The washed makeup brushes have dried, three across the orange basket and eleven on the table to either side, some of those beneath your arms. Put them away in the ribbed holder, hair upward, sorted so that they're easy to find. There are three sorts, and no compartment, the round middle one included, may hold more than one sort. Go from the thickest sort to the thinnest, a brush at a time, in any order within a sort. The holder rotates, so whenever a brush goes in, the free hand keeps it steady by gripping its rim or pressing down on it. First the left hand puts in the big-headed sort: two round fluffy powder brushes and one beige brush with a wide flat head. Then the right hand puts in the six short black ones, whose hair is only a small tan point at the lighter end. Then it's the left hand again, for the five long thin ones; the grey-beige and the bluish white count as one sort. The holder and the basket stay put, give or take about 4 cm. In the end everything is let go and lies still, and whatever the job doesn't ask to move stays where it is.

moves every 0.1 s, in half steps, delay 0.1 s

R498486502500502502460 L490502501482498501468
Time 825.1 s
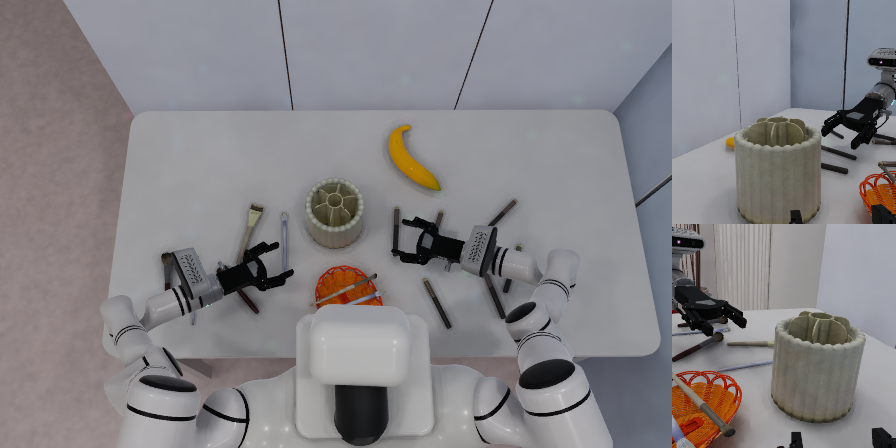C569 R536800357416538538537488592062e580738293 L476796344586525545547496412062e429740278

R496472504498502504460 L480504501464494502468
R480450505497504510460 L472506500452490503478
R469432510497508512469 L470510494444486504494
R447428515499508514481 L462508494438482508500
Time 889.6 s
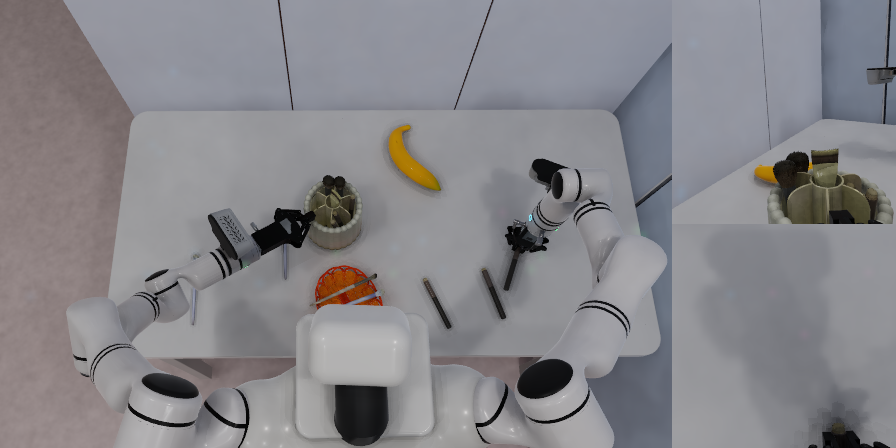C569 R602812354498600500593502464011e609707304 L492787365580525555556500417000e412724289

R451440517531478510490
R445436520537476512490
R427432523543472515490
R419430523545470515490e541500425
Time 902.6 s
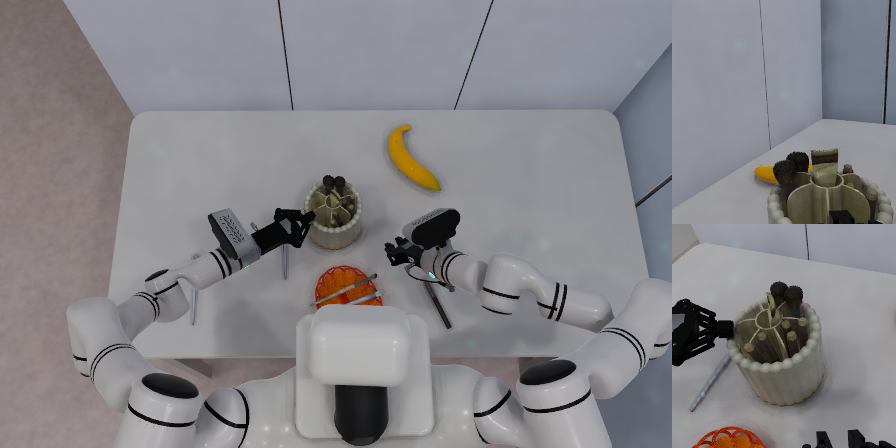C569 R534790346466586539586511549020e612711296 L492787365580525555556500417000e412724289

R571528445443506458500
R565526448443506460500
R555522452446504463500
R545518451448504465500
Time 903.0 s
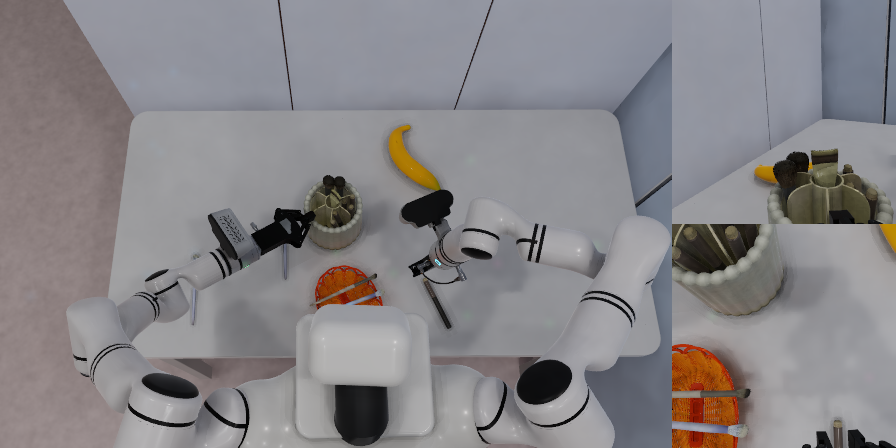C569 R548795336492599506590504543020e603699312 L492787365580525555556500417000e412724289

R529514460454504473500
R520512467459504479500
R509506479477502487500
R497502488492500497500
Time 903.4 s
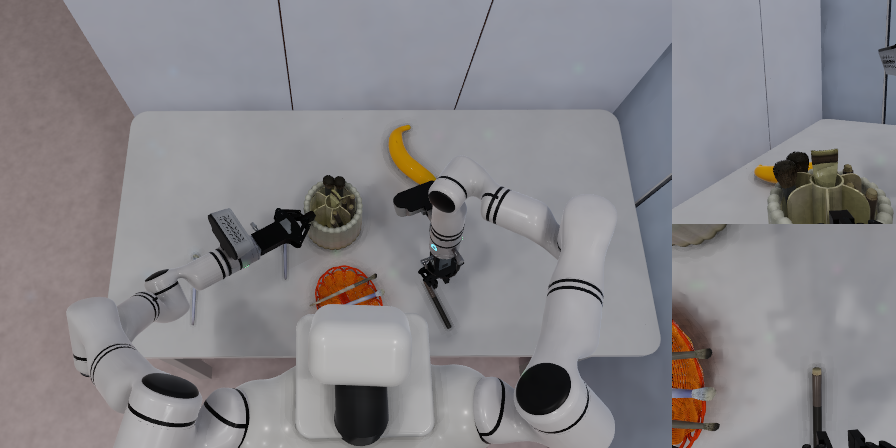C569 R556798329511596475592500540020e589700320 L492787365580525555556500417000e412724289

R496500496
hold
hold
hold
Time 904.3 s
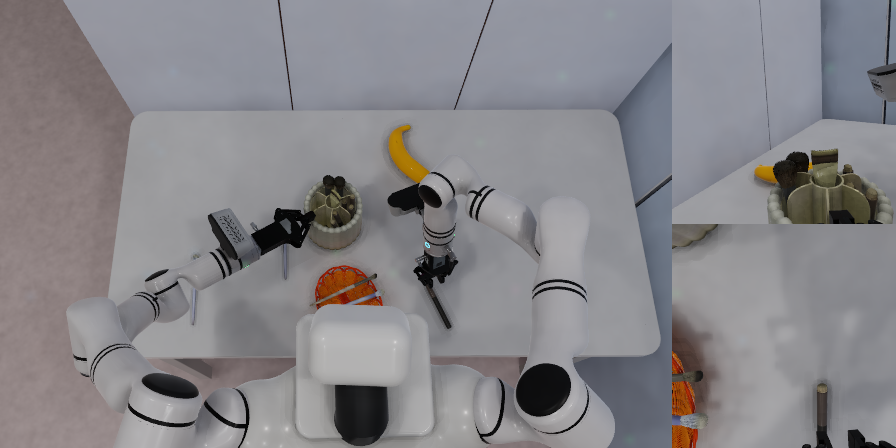C569 R554809334511596474592500540020e581706320 L492787365580525555556500417000e412724289

R488550501
R494534496
R500524496
R502514496500500500493
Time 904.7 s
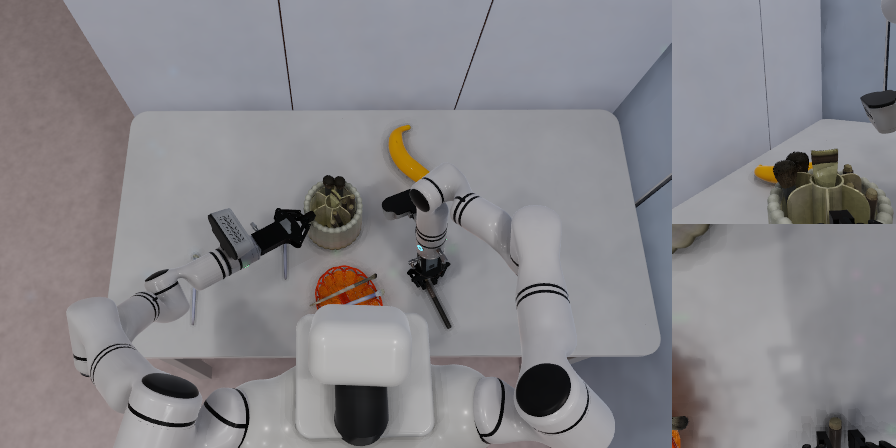C569 R552816334511596474592500540020e576711320 L492787365580525555556500417000e412724289

R502510498502500500493
R500506502502500500482
R500504506500500500486
R500498506500500500491
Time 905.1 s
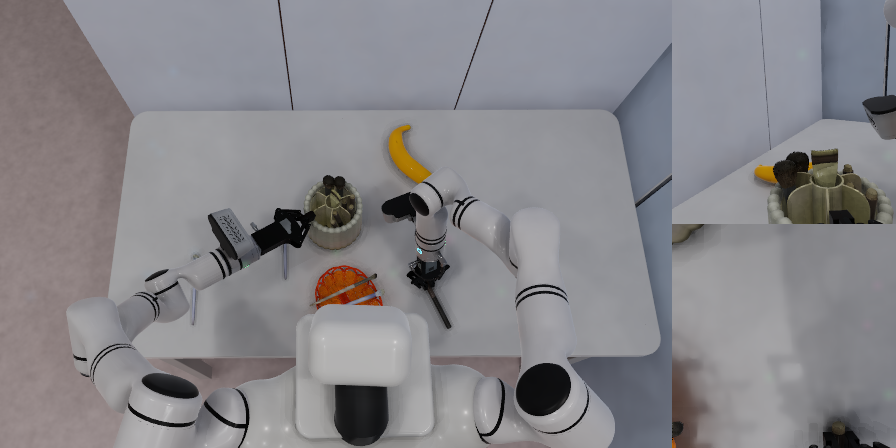C569 R553817333511596474592501540010e575712319 L492787365580525555556500417000e412724289

R500494504502500500491
R500496502502500500491
R504498504
R504500504
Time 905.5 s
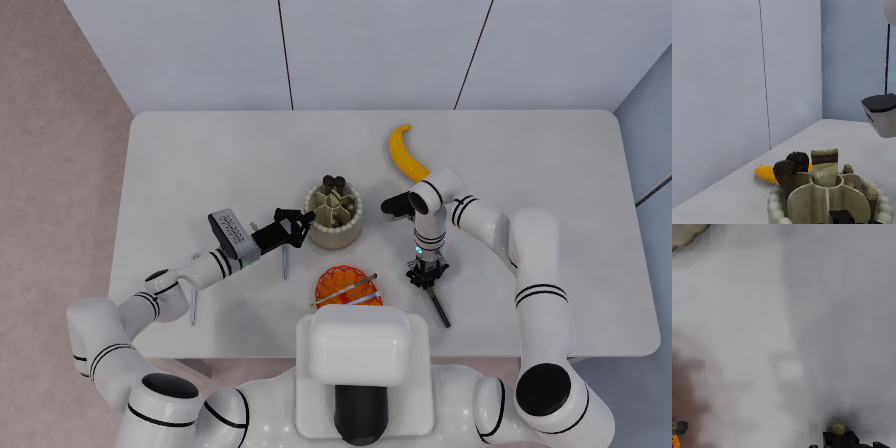C569 R552817334511596475592500540010e576711319 L492787365580525555556500417000e412724289

R504500504
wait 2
R500484504
R500468506
R481446517511494511491
R466430528521488521491
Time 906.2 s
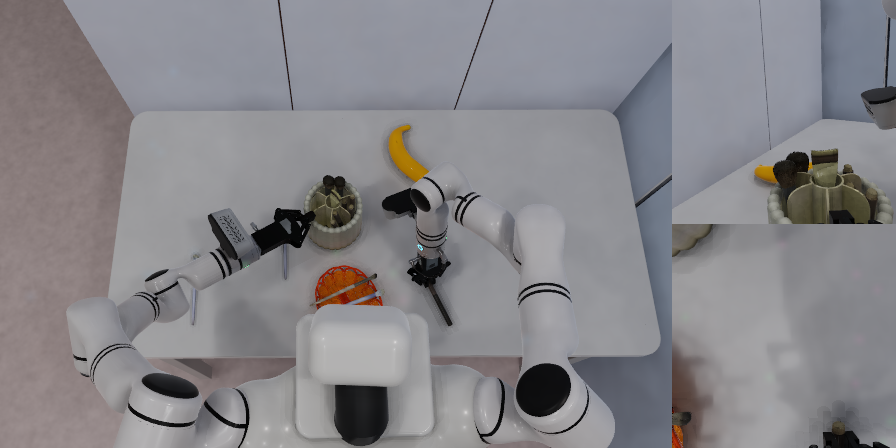C569 R550811335508597478591502541010e581708319 L492787365580525555556500417000e412724289

R455414541534484530491
R449406549542484535491
R437400554549480541491e596472462
R434398556553480541491e585488452
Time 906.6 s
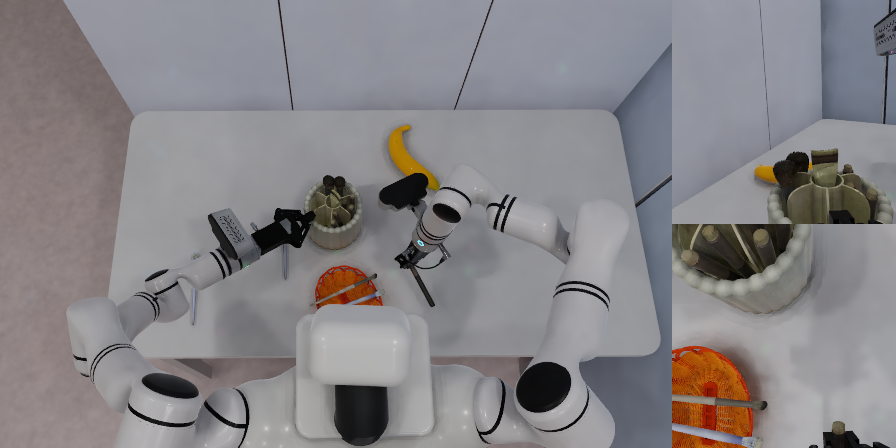C569 R536792344483598505583511555010e597700316 L492787365580525555556500417000e412724289

R429400555555482541491
R425400551555480543491
R423402551557480542491
R423408547555484541491
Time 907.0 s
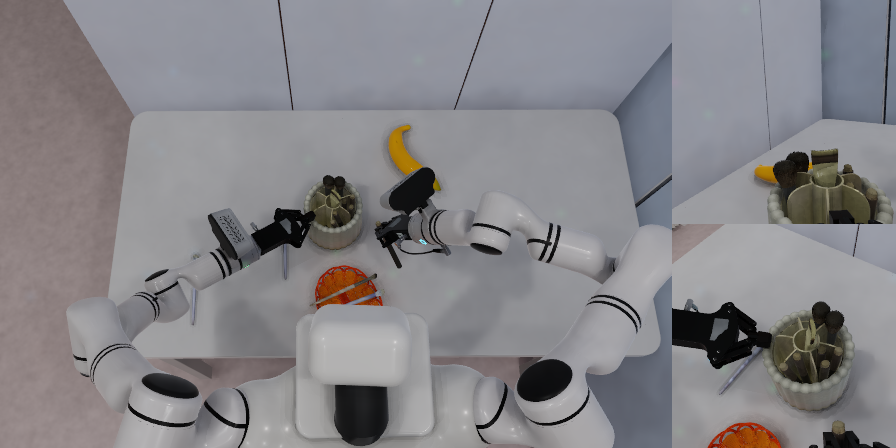C569 R520771355452579538570509571010e609703306 L492787365580525555556500417000e412724289

R424422541553486539491
R424432533550488537491
R437456524542494531491
R445474522538498530491
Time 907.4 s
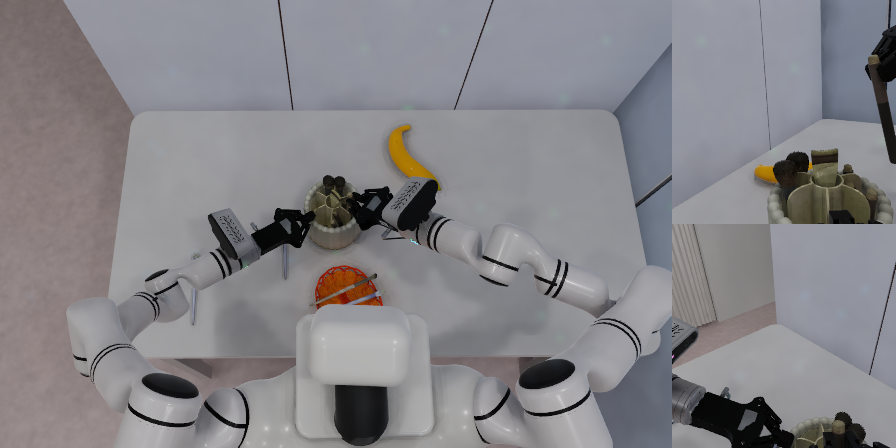C569 R506756363432547556562497578010e611716295 L492787365580525555556500417000e412724289

R471492510519500517491
R486500497503500508491
R496494500
hold
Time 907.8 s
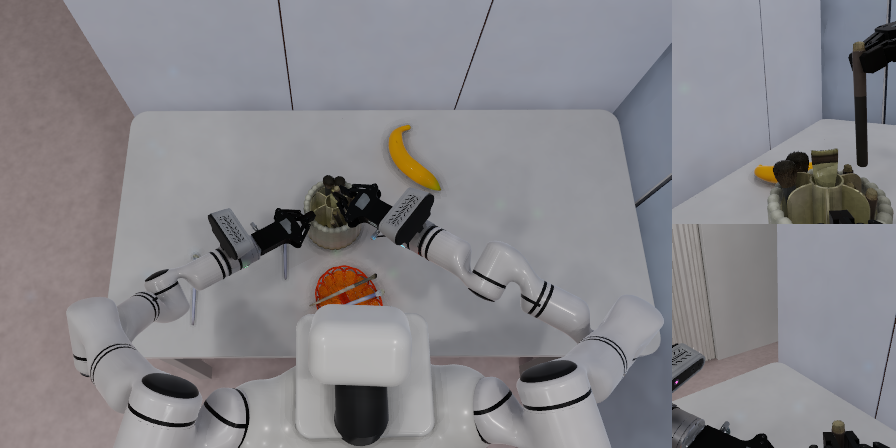C569 R502755364429537560563495578010e608725288 L492787365580525555556500417000e412724289

hold
hold
R502508500 L502504500
R506518498502500502491 L500508498
R508548495 L500508500
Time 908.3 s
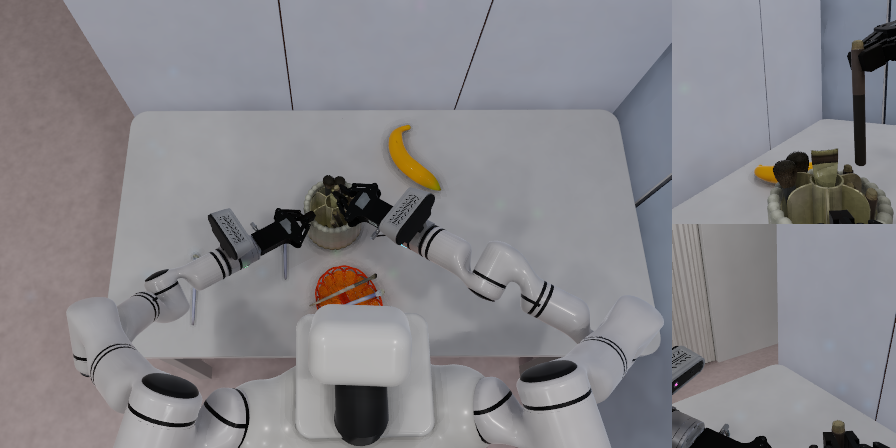C569 R503757365429536560563494578010e608726287 L492787365580525555556500417000e412724289

R508572495 L500508500
R506580498 L500508498
R504572498 L500508498
R494538498 L500508500
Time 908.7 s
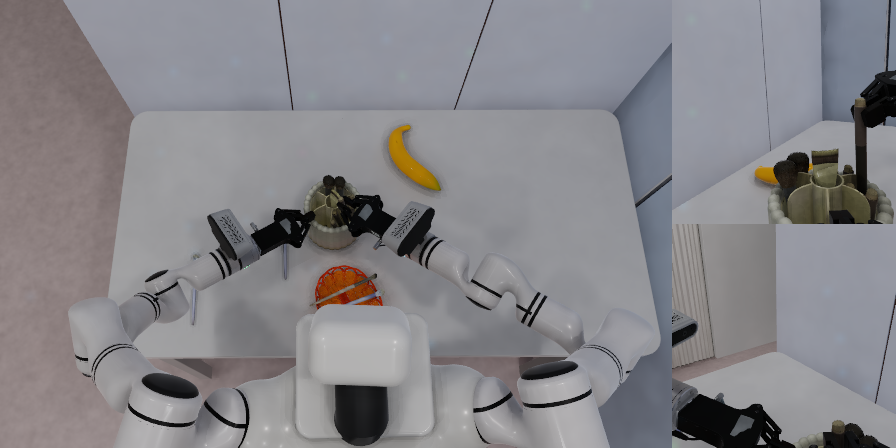C569 R504770364429536560563494578010e606729284 L492787365580524555556500417000e412725289

R484508499 L500508500
R488514501 L500508498
R500536500 L500508498
R506542498 L500508498
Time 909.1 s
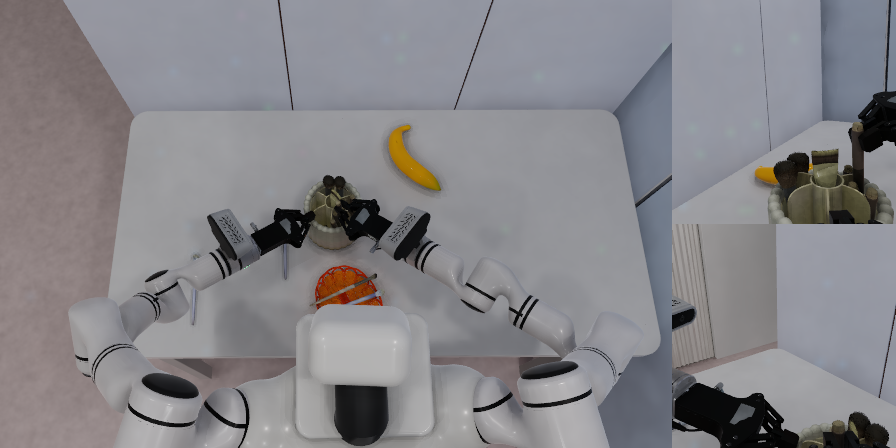C569 R504777365429536560563495577010e604732283 L492787365580524555556500417000e412725289

R502530496 L500508498
R500518496500500502514 L500508498
R498512498500500502511 L500508498
R503502492500498502509 L500508498
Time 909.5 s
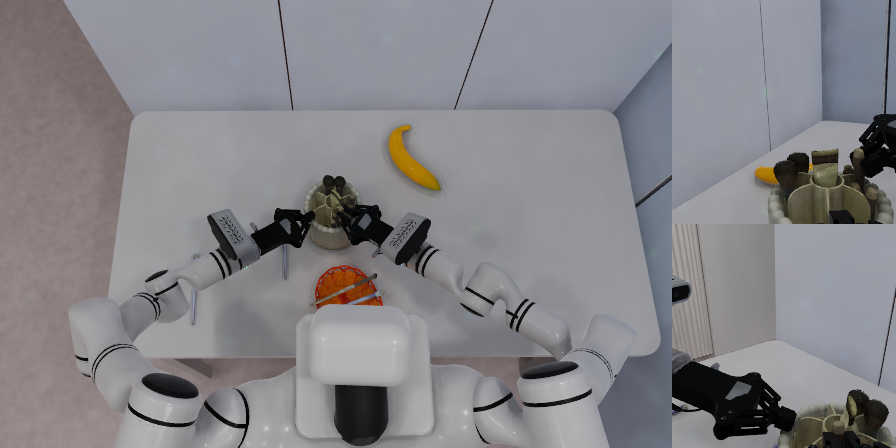C569 R504781365429535561563495577020e603732282 L492787365580524555556500417000e412725289

R511498485 L500508498
R529490476 L500508498
R540484467 L500508498
R539492481500494504500 L500498498
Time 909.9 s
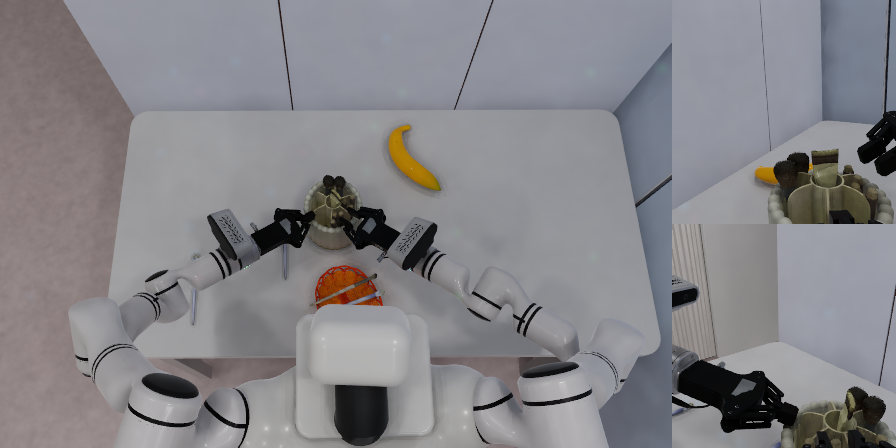C569 R507779361428535560562495578020e606731281 L492787365580524555556500417000e412724289

R532502498501486508500 L502488500
R523504519505482508480 L485474491
R512498529507480508480 L471458484
R504500530505478508490 L479462491
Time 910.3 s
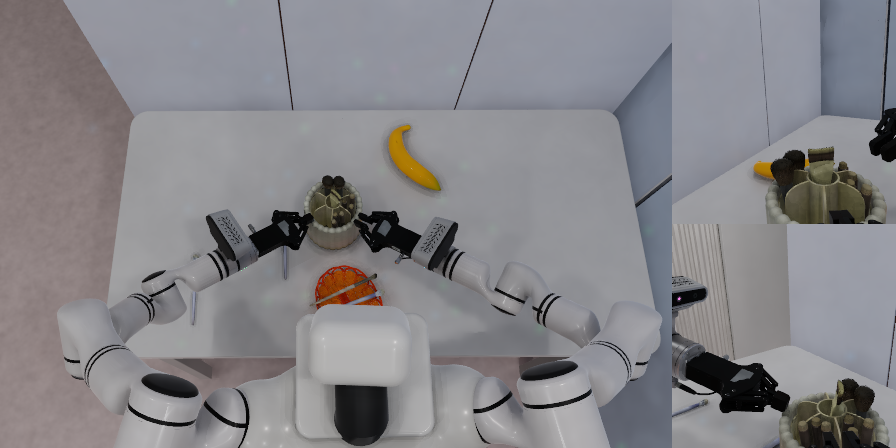C569 R513780361421530553555499583005e610724287 L490786363579527554556500417000e409722288

R500500528503480510500 L496476502
R495496514502488506500e474506526 L508482503
R488494499502494502500e490508503 L510480503
R491500493 L510480505
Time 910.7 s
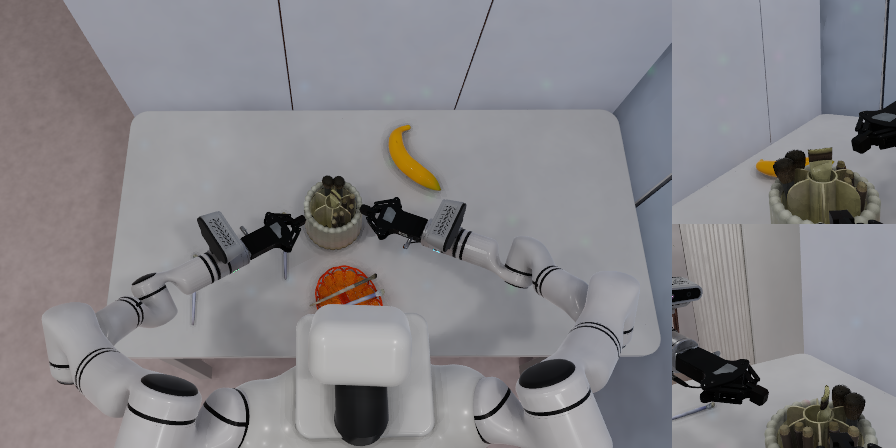C569 R513780365414526545546500589000e605722296 L487784362579528554557501417000e405720286

R498502496 L508482505
L506486504
R498500496 L506490502
L504494502
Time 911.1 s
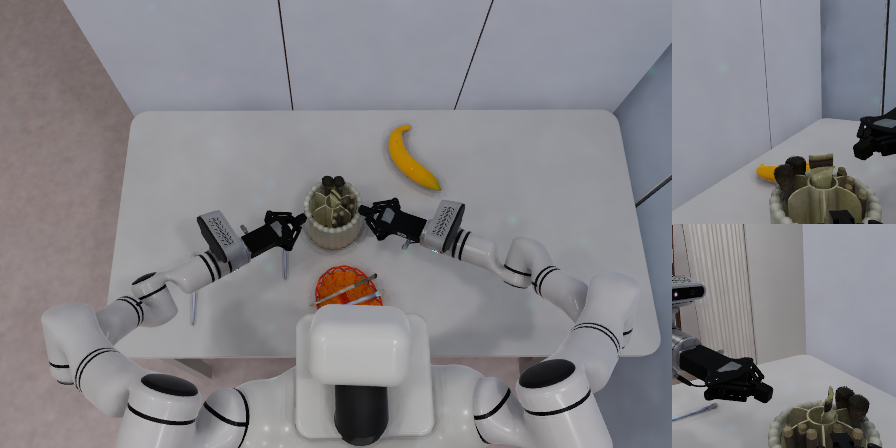C569 R513780365414526544546500589000e605722296 L488782362580526555557500418000e405719286

hold
hold
hold
hold
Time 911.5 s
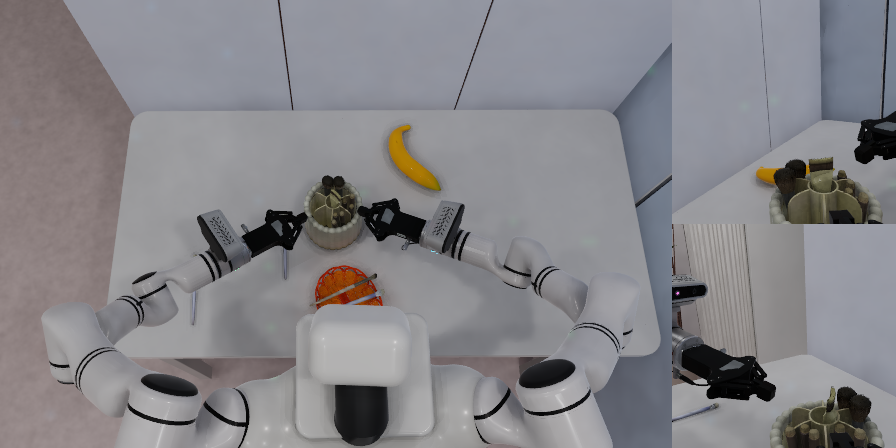C569 R513780365414526544546500589000e605722296 L488782363580526555556501417000e404718286

L509500479493498514500
L518502461486498531500
L518510441479502543520
L512522435475502552520
L523522426474508556517
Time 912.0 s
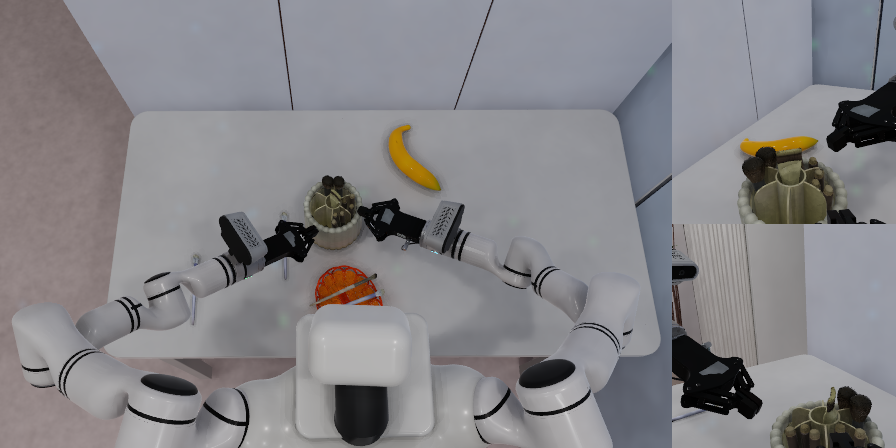C569 R513780365414526544546500589000e605722296 L494783351569554548555504417016e401710289

L529524422470512556500
L535522420470516556500
L539520419470520556500e617468631
L543514421469520554500e646470617
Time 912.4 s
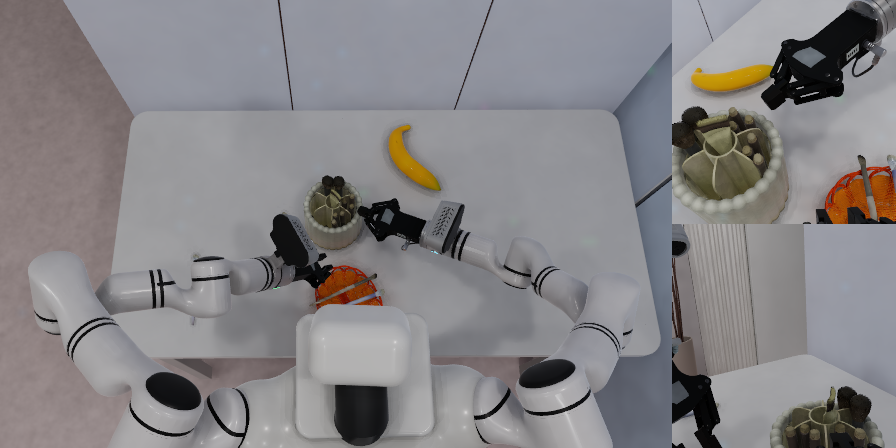C569 R513780365414526544546500589000e605722296 L499789335543586527546504411020e413701306

L545512423467520550500
L538508437471518544500
L533504448472516538500
L520502469483508521500
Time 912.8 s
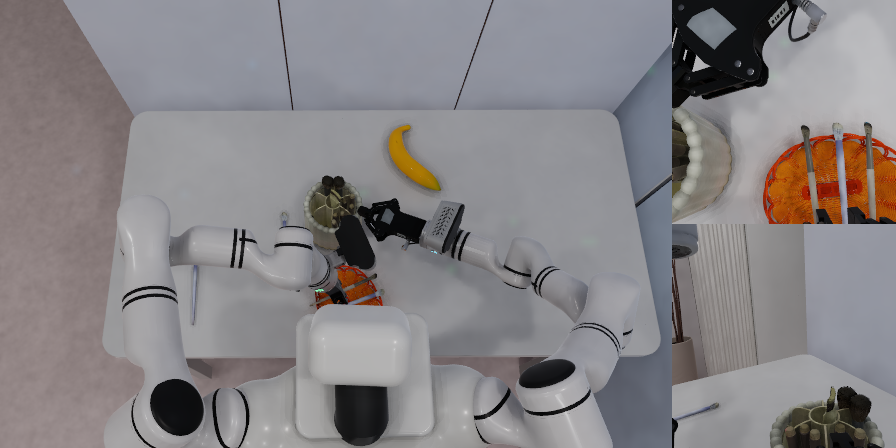C569 R513780365414526544546500589000e605722296 L505791323514599503535498406020e438696321

L513500483494502506500
L500502496
hold
hold
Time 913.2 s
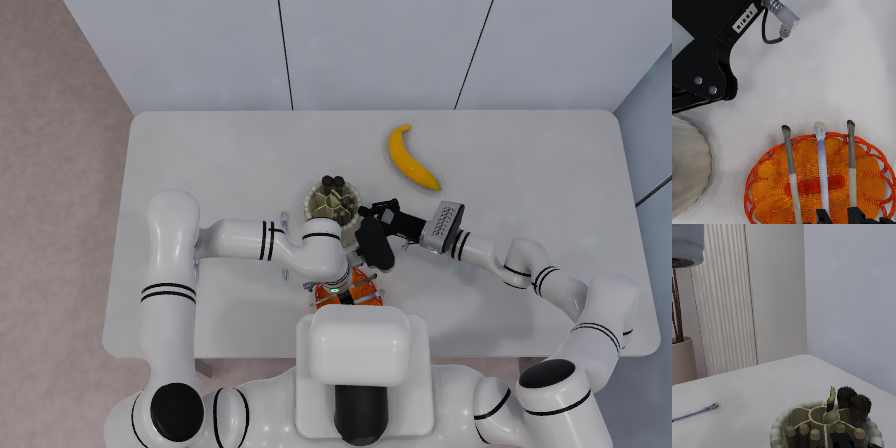C569 R513780365414526544546500589000e605723296 L507791321512599501534497406020e446695322

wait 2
R498504502 L512516503504502498500
R496508502 L527530508506502496500
R492510503 L547544511506500494500
R490506501 L555554512507500491500
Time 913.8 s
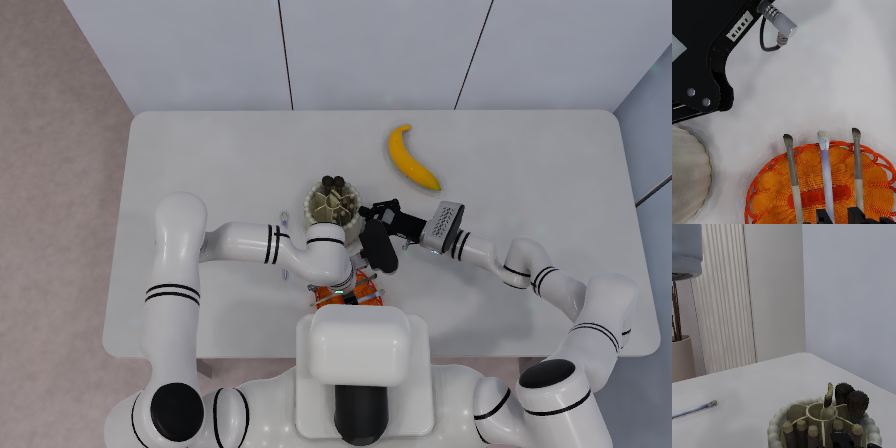C569 R513782365414526545546500589000e604723296 L512796324514599504534499406020e449698322

R486514503 L544550505506500494500
R484522505 L530544500
R484520503 L516532501
R488514501 L508524497
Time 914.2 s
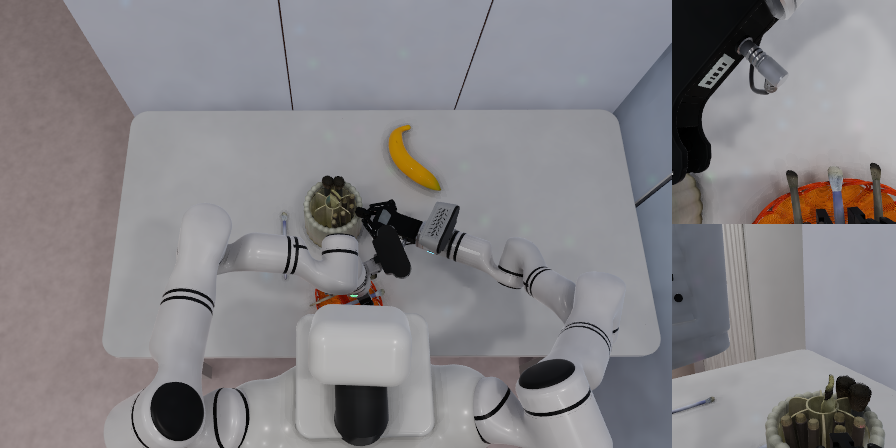C569 R511786366415527545546500589000e600726297 L518805325516598507534501406020e454704320

R494510498 L506512500500502498480
R496508498 L506504502500502498480
R498508498 L504496502500500500490
R500512498 L502494500500500500494
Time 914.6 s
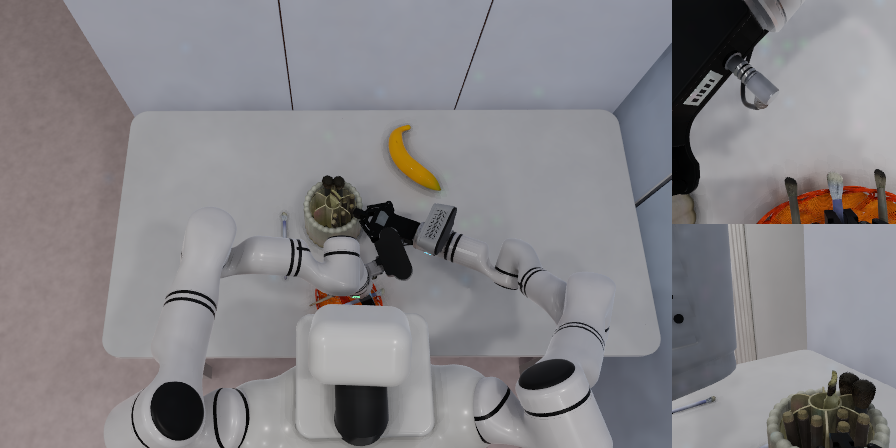C569 R511787366414525544546500589000e598727297 L519807325517598506533500406007e455705319

R500510498 L502494500500500500494
R500510498 L500496500500500498494
R502510500
R502510500
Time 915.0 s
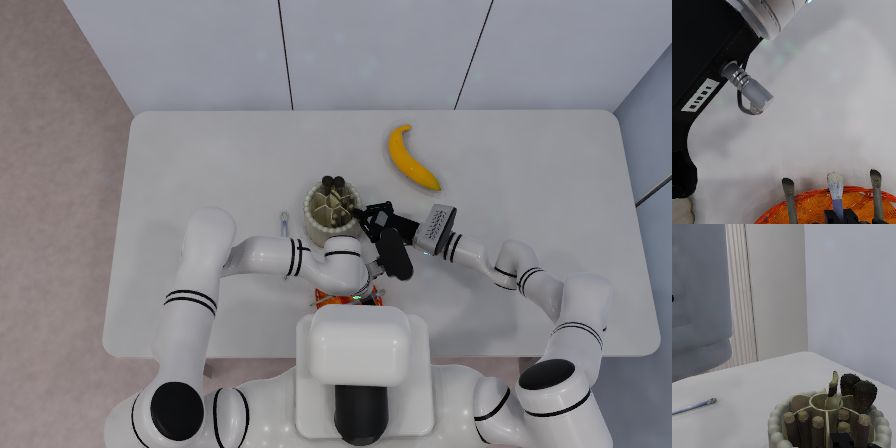C569 R510787366414525544546500589000e597727298 L519806324517598506533500406007e455705320

R502510500 L500500504
R502510500
R502510500
R502510500
R502510500
R504510500
R504510500
R504510500
R504510500
R502506500 L500484500
R502502500 L500468500
L491446517505496486494
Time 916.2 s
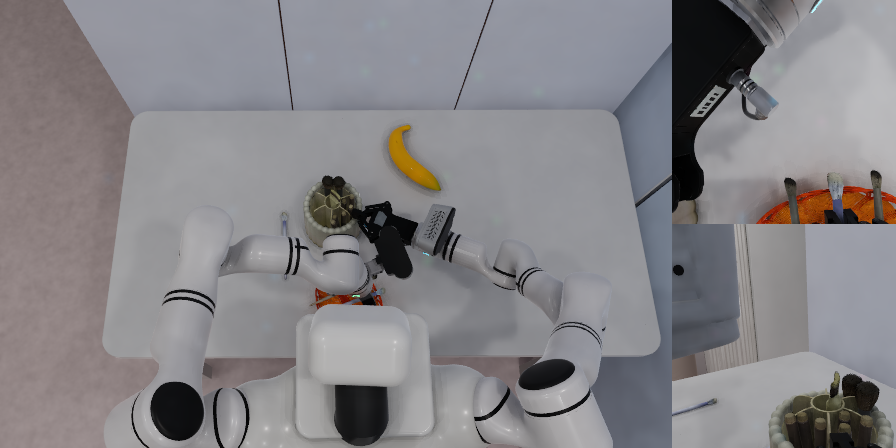C569 R510787366414525544546500589000e597727298 L519803325518598506533500406007e450703320

R504502502 L482430535510494471494
L466418564517488459494
L461410579523484452494
L450408591527478448494e333518421
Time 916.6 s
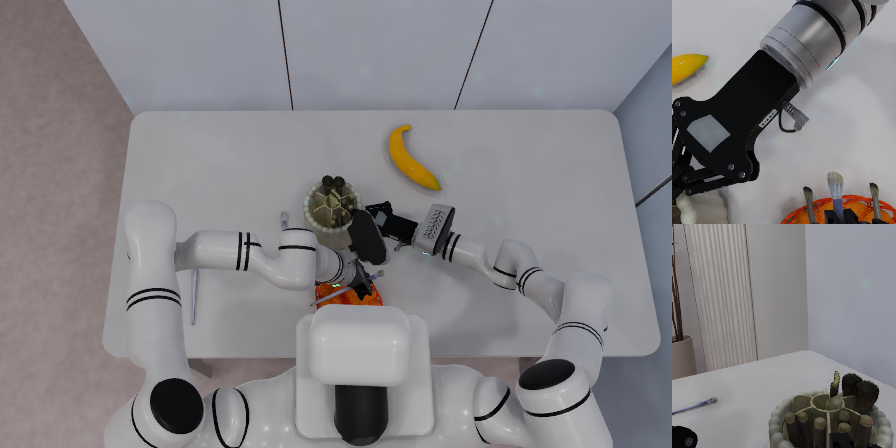C569 R510786366414525544546500589000e598727298 L517786334544588518538500408007e429701315

L446406598531474446494e349534392
L438414596533470448494
L442414594533470448494
L446422592535468446494
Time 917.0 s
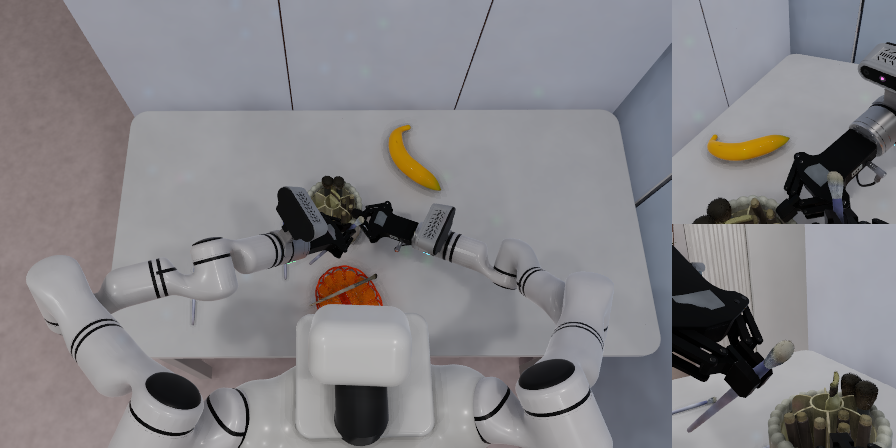C569 R510786366414525544546500589000e598727298 L508765355568557547556502417007e406710295

L448432590537466448494e494596378
L459452575533468450494
L470458566533468452494
L479474551529470458494
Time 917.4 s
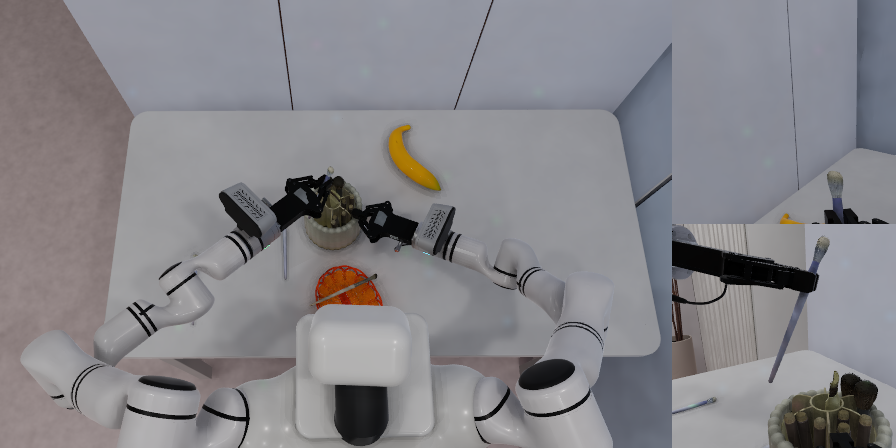C569 R510786366414525544546500589000e598727298 L497753374566516573574501433007e407726275

L488486539528474462494
L499492520515486477494e550534493
L508494503503498490494e510506505
L506490500
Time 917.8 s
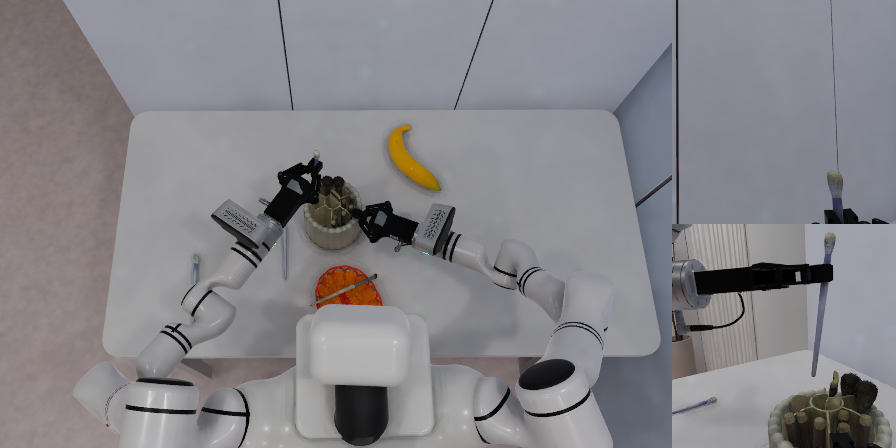C569 R510786366414525544546500589000e598727298 L496751379558497581581495442007e418737268

hold
hold
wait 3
R502504500 L500512500
R502510498 L498524498496500500494
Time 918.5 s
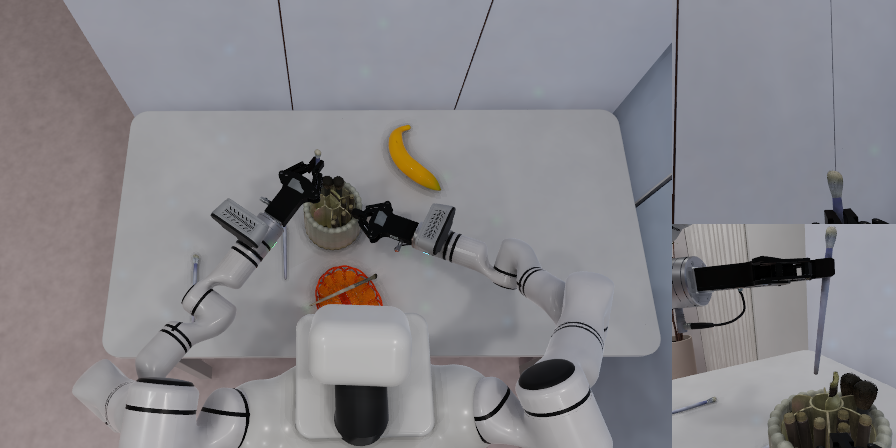C569 R510786366414525544546500589000e598727298 L495751379558496581581496441007e418737269

R502508498 L498556494
R500508498 L497578490
R500508498 L499598488
R500508498 L503594488e543512537
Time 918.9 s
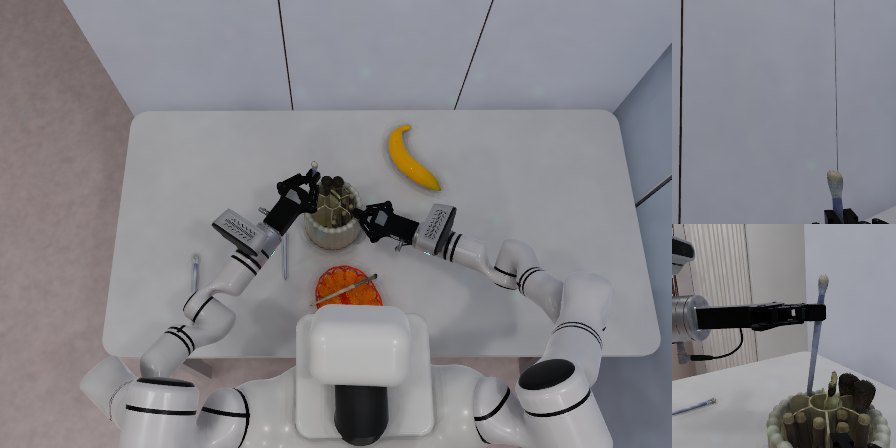C569 R510787366414525544546500589000e597727298 L493767378558499582581495442007e422738272

R502508498 L507576488e543510537
R502508498 L506548496
R502508498 L510524497
R502508498 L512512497
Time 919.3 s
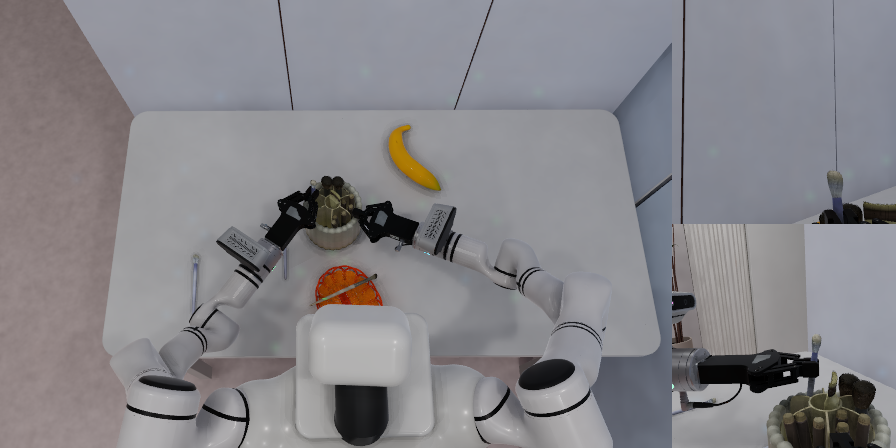C569 R510786366414525544546500589000e597727298 L493780376558499582581495442007e429740277

R502508498 L510502497500504500514
R502508498 L506506496498502500512
R502508498 L497504490500500500510
R500508498 L491500485
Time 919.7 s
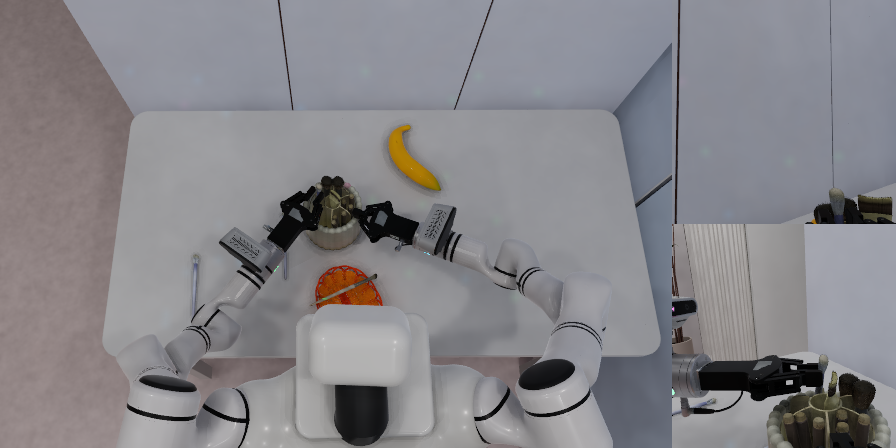C569 R510786366414525544546500589000e597727298 L494780376559499581581495441017e430740277

R502508498 L480496469
R502508498 L467490458
R500504498 L471500448487506515500
R500500500 L480504441476512528500
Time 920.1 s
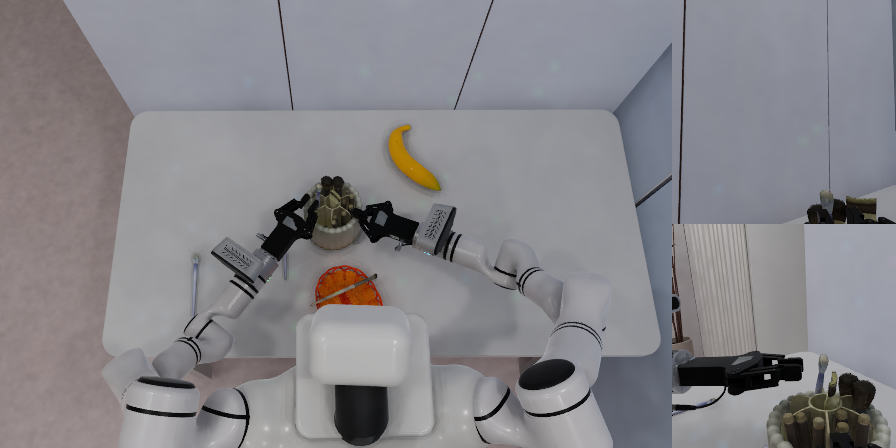C569 R510786366414525544546500589000e597727298 L491778368560502580580495440018e421737271

L486512435469516540500
L490526433463520546500
L502530432459524551500
L508532431460524557500
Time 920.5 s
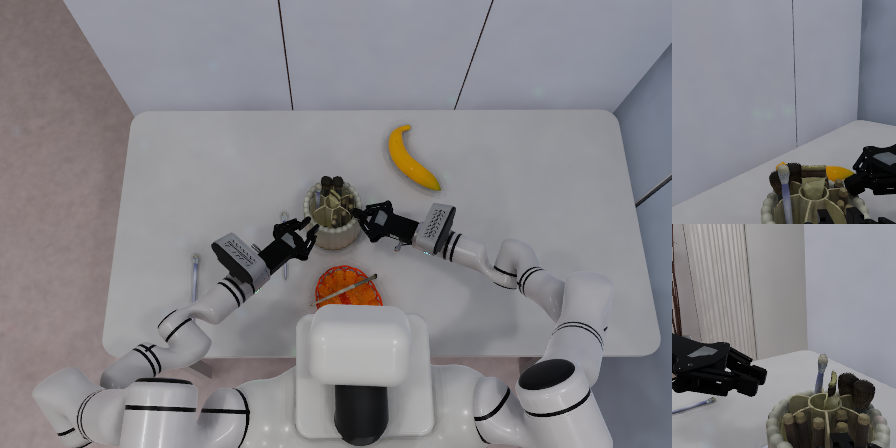C569 R510787366414525544546500589000e598727298 L492781354565540565570500429018e405726269

L516528433462526557500
L522530432460526557500
L526524438464526558500e559486644
L534518438468526558500e602492648
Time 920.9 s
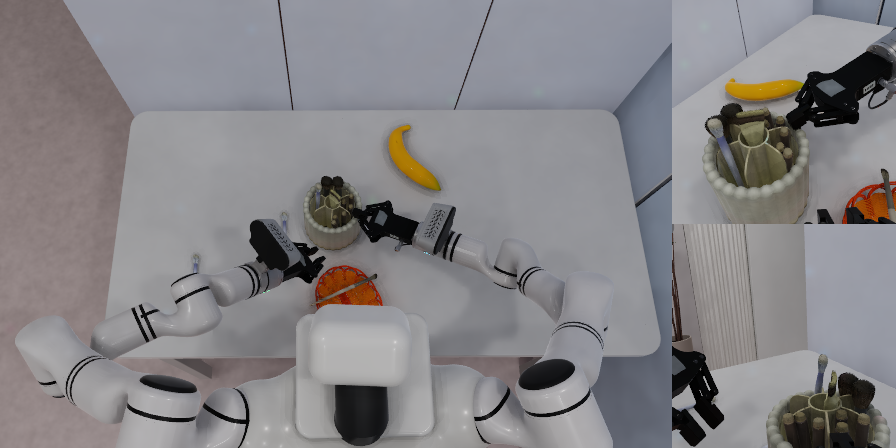C569 R510787366414525544546500589000e598727298 L494788340548580537556505417018e407717288

L542514435467522552500
L540510443471520550500
L535506454477516546500
L533504458479514539500
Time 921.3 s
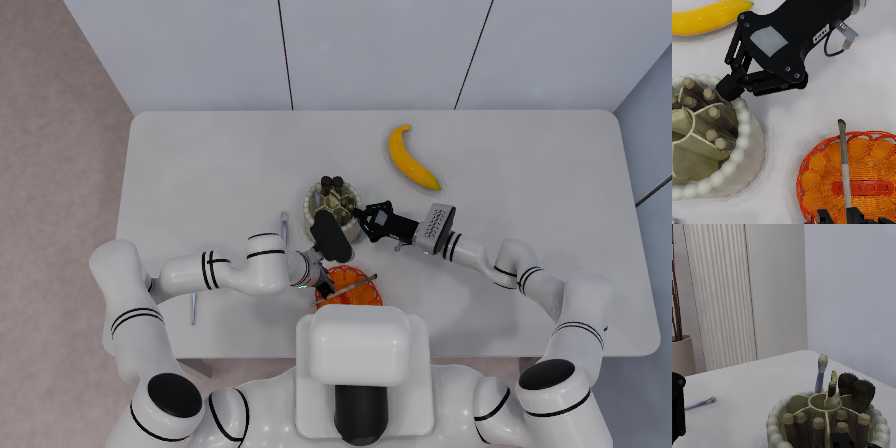C569 R510787366414525544546500589000e598727298 L499791330518597514545505411018e429713311

L522502474487510521500
L515498489496506506500
hold
hold
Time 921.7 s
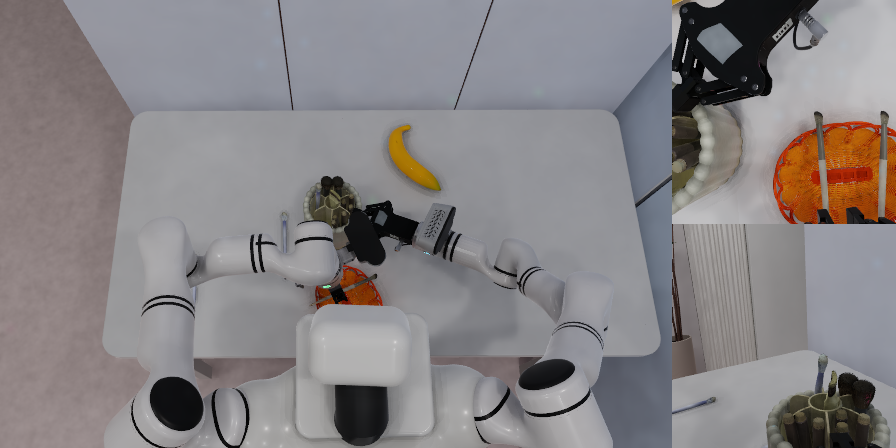C569 R510787366414525544546500589000e598727298 L502791327508599508540504409018e442710317

hold
hold
L514516505
L527530512
L545544519
